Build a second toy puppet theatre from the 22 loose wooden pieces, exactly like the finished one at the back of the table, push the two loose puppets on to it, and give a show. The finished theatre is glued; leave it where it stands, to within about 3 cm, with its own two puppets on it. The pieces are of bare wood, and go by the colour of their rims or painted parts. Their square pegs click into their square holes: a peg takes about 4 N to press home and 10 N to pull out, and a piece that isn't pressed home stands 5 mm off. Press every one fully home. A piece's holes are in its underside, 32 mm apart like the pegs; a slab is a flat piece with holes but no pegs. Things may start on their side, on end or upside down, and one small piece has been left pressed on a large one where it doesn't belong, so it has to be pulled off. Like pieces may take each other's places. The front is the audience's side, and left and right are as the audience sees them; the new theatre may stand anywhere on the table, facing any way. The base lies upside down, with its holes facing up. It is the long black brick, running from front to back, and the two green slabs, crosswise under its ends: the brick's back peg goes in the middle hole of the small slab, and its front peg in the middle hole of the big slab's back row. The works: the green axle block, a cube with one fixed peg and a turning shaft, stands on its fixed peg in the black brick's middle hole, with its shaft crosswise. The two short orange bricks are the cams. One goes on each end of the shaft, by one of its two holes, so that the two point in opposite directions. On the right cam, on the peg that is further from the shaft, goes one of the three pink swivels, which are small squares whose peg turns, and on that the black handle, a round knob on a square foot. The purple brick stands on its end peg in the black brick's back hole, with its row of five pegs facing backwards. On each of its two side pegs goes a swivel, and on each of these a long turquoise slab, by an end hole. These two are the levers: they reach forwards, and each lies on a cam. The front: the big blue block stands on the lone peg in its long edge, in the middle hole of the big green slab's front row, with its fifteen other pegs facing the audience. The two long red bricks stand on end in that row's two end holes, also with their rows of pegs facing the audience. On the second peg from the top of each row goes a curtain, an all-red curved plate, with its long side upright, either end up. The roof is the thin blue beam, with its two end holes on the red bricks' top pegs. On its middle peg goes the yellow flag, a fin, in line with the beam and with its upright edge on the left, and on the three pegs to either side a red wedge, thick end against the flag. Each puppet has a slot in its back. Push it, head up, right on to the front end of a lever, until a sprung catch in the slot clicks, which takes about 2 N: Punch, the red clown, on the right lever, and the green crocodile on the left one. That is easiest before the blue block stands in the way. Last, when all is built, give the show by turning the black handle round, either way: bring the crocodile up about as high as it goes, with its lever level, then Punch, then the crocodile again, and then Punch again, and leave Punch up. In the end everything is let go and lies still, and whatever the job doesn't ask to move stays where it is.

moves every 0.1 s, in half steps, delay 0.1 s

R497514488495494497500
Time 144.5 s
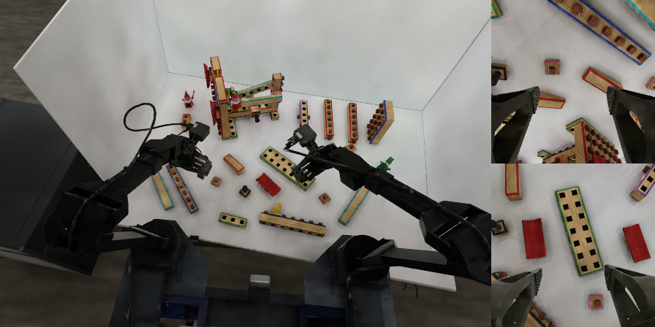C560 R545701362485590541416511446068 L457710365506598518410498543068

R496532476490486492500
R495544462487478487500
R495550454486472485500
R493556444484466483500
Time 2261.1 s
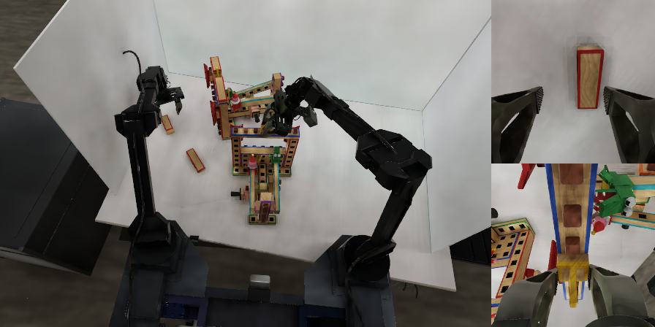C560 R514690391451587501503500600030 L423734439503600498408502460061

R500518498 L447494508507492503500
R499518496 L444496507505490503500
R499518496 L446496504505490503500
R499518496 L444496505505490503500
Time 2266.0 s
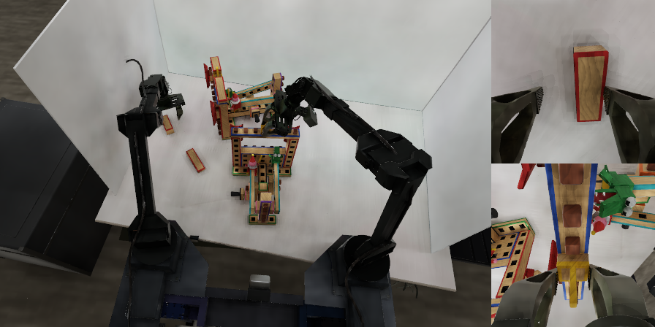C560 R514690391451587501503501600030 L422742440502600499407501462061

R499518496 L409502497505482503500
R499518496 L410506494503482503500
R499518496 L411508496503482505500
R497518497 L411510496503482503500
R500516498 L411512496505482503500
R499518496 L411516496503482503500
R499518496 L413520496503482503500
R499518494 L412522494503482503500
R499518496 L408522495503480503500
R500516498 L410522494503482503500
R499518496 L412522494503482503500
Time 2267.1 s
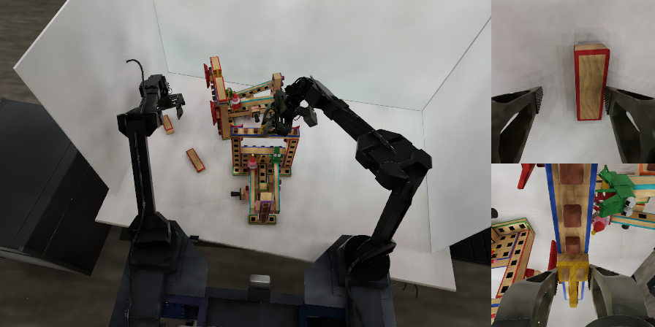C560 R514690391451587501503501600030 L422743440502600500407501462062

R500518498 L410522492503482503500
R499518496 L412522492503482503500
R499516496 L412522494503482503500
R499518496 L411522490500482502500
R499518496 L410520492502482501500
R499516496 L413522489500482502500
R500516498 L411520490503482503500
R499518496 L409522490500482502500
R500518498 L411520490500482502460
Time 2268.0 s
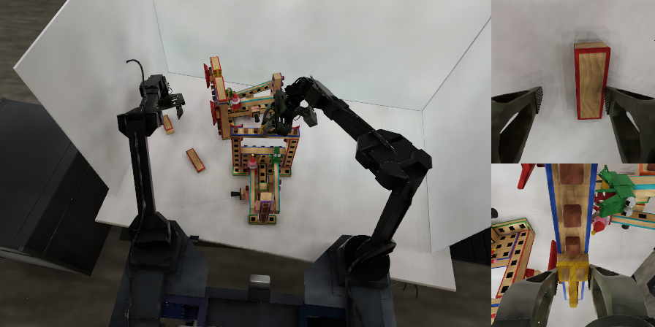C560 R514690391451587501503501600030 L422743441501600501407501462062

R499518496 L413520489500482502460
R499518496 L407518491504476501460
R499518496 L415518489504476499470
R500516498 L418518484500478500482
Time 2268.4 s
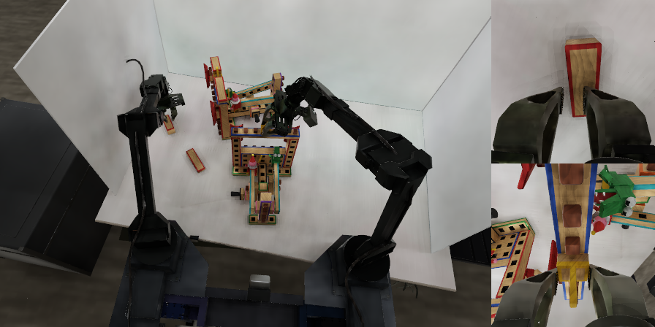C560 R514690391451587501503501600030 L421742441499600501407500464011

R501518496 L411514488503474497500
R499518496 L425514487501476498500
R500518498 L422516483500478500500
R499518496 L420514484500478500500
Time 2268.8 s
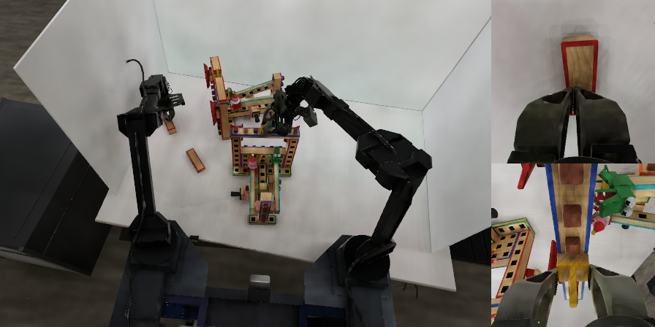C560 R514690391451587501503501600030 L421743441500600502407501464000

R499518496 L418516482498478500500
R499518496 L418514482498478500500
R499518496 L417514480498478500500
R499516496 L417516480498478500500
R499516496 L420514482498478500500
R499518496 L420512484498478500500
R499518496 L420514482498478500500
R499518496 L421518479498478499500
R501518496 L417516480498478500500
R497518497 L420514484500478500500
R500516498 L418514482498478500500
R499518494 L418514482498478500500
R499518496 L420516482498478500500
R501518498 L418512482498478500500
R499516496 L419516480498478500500
R499518496 L417516480498478500500
R499518496 L420516482498478500500
R500518498 L420514482498478500500
R499516496 L422516481498478500500
R500516498 L418514482498478500500
R500516498 L420514482498478500500
R499518496 L420514482498478500500
R501518496 L420514482498478500500
R499516496 L418514482498478500500
R499518496 L420514484498478500500
R500516498 L417514480498478500540
R501520496 L419516480498478500540
R499518496 L417514478496480501539
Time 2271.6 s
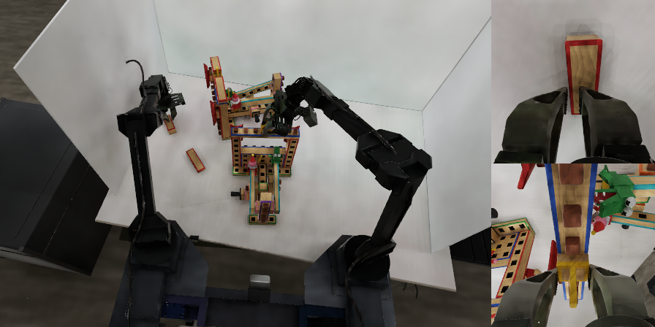C560 R514690391451587501503501600030 L422743442501600503407502462020

R499518496 L415512479497482503519
R500516498 L413514477495482503507
R499518496 L413516477495482503500
R499518496 L412516475495482503500
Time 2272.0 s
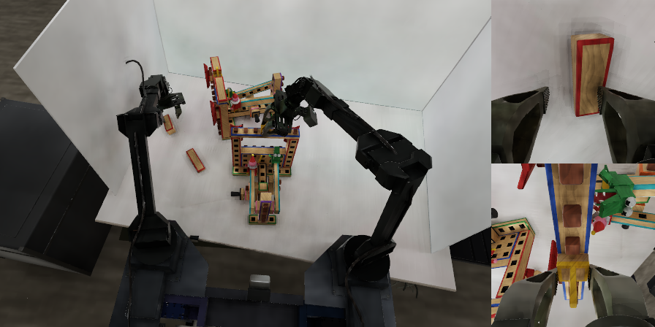C560 R514690391451587501503501600030 L422743442502600504408503462049

R499518496 L416518476495482503500
R499516496 L414516477495482503500
R499518496 L414516477495482503500
R499518496 L413500477497482503500
R500516498 L415484479497482503500
R499520496 L414462485499482502500
R499518496 L413446489501482504500
R499520496 L411428498505482503500
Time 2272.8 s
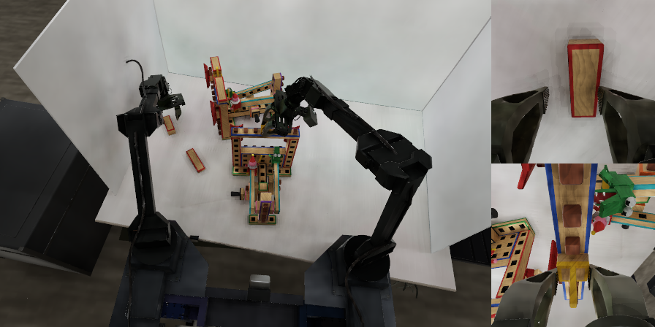C560 R514690391451587501503501600030 L422742440502600500408501462049

R500516498 L413416504507482504500
R499518496 L414422510512482506500
R499518496 L411430517514482505500
R500518498 L414438518516484507500
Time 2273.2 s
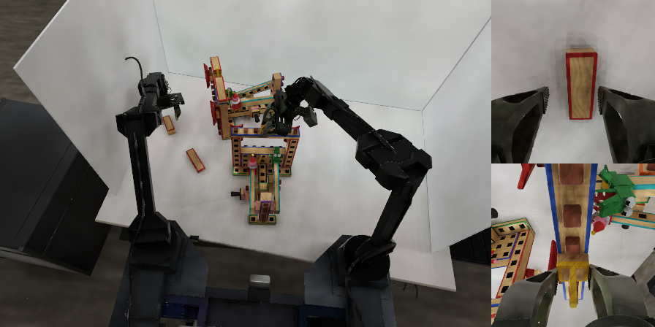C560 R514690391451587501503501600030 L422740438503600496408501462049

R499518496 L411442517516482507500
R500520498 L410442519516484507500
R499518496 L411444515514484505500
R499516496 L409446513514482505500
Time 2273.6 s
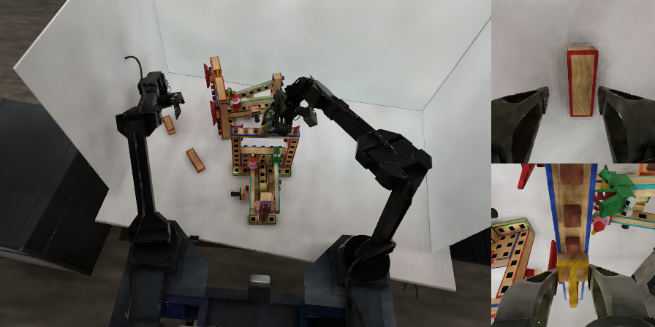C560 R514690391451587501503501600030 L422739438503600496408501462049

R499518496 L411444515514482505500
R500516498 L411446515514484507500
R499518496 L409444515514482507500
R499518496 L411444515514482507500
R500518498 L411444515514482505500
R499518496 L412448512512484506500
R501518496 L411448513514482505500
R500516498 L411446515514482505500
R499518496 L411444517514484507500
R499518496 L409446515514482507500
R499516496 L409444515514482507500
R500518498 L411444515514484507500
R499518496 L409446513514482505500
R501518496 L411444515514482507500
R499518496 L411446515514484507500
R499518496 L411446515514482507500
R499518496 L411444515514484507500
R501518496 L409446515514482507500
R499518496 L420440510514482505500
R499516496 L432436508514484507500
R500516498 L442430505516484507500
R500516498 L439440504514484505500
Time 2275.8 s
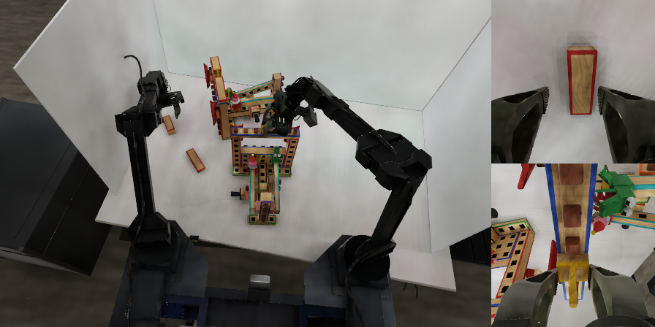C560 R514690391451587501503501600030 L422737438502600497408501461049

R500516498 L440442506518486508500
R501518496 L437444502523486511500
R499516496 L430440506532486515512
R500518498 L426440507537486516512
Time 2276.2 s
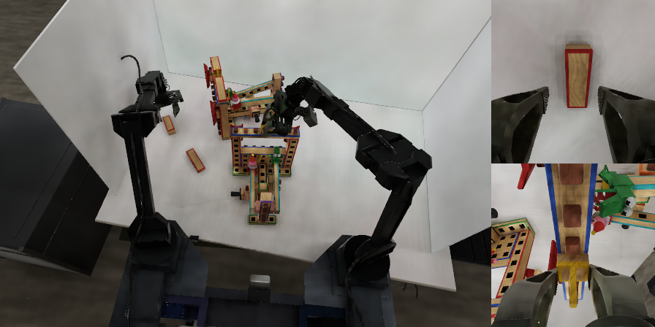C560 R514690391451587501503501600030 L421734437499600504409501459052

R499518494 L425446503538488514507
R499518496 L425446503538490514500
R501518496 L431458504529490510500
R500516498 L433468503518488506500
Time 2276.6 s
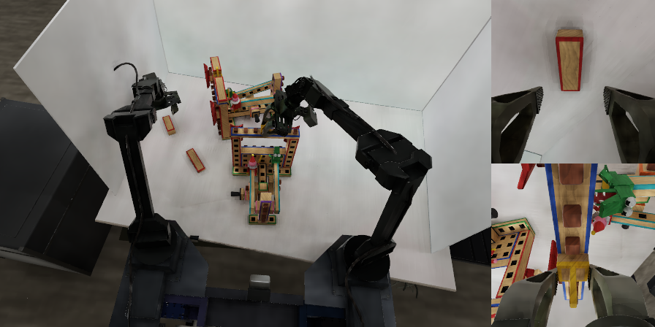C560 R514690391451587501503501600030 L418730437493598521409503459061

R500516498 L439476502511488504500
R499518496 L439478504509488504500
R499518496 L439480502509488504500
R499518496 L439484502509488502500
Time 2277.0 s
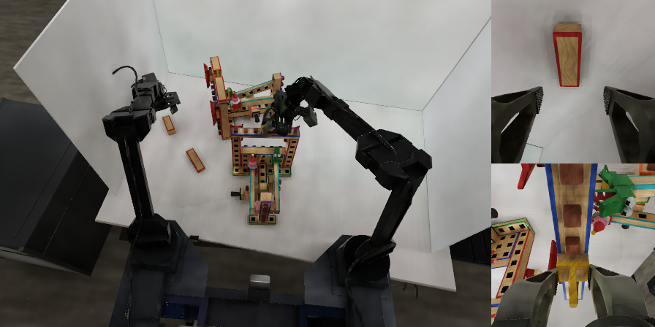C560 R514690391451587501503501600030 L418731438492597525408503460061

R500516498 L437484502507486503500
R499520496 L437486502507486503500
R500516498 L438492500507486503500
R500516498 L437494502507488503500
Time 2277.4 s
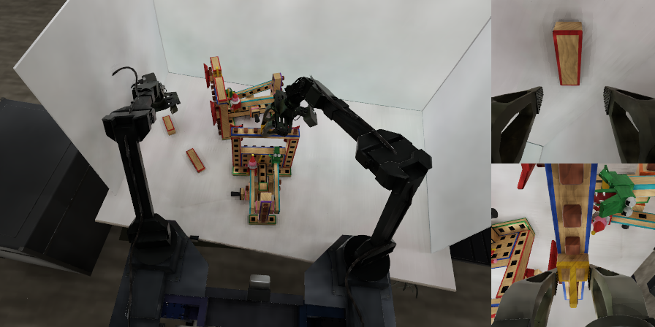C560 R514690391451587501503501600030 L417731438492596526408504460061

R499518496 L438498498505488503500
R499516496 L438500498505488503500
R499518496 L436500497502486501500
R500518498 L437498494502486501500
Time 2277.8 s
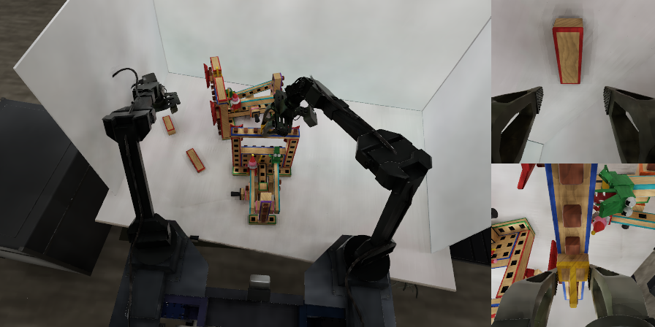C560 R514690391451587501503501600030 L417732439492596528408504460061

R499518496 L437494494502488501500
R499518496 L435494495502488501500
R497516497 L437490496504488501500
R500518498 L437490496504486501500
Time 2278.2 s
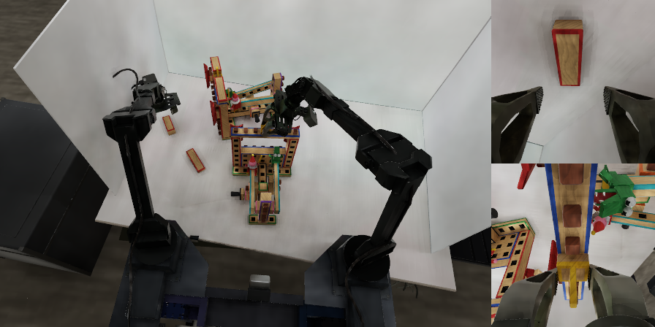C560 R514690391451587501503501600030 L417732439492596528408504460061

R499518496 L437492494502486501500
R501518496 L436490497502486501500
R499520496 L437490496502488501500
R499518496 L437490496502486501500
R499518496 L437488496504486501500
R500518498 L437490496504486501500
R501518498 L438488498505486503500
R499518496 L437488496502486501500
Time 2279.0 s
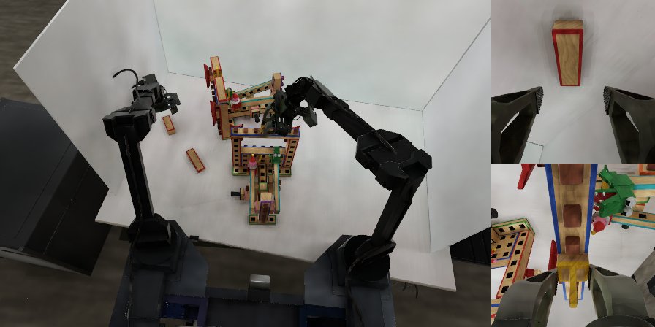C560 R514690391451587501503501600030 L417732439492596528408504460061

R497518497 L439490496502486501500
R499516496 L438488498504488501500
R499518496 L438486498504486501500
R499518496 L437488496502486501500
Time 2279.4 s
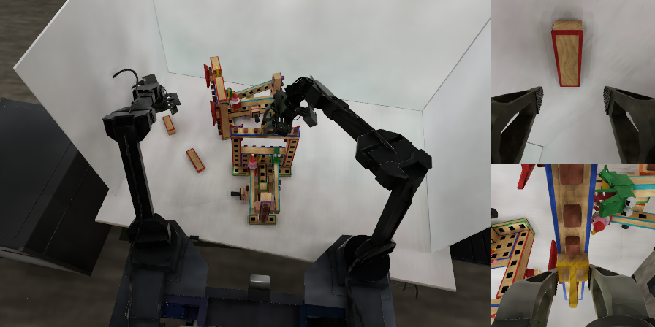C560 R514690391451587501503501600030 L417732439492596528408504460061

R500516498 L435492495502488501500
R499518496 L437488496505488503500
R499518496 L436488499505486503500
R500518498 L440488498502488501500
R497518497 L438486498504486501500
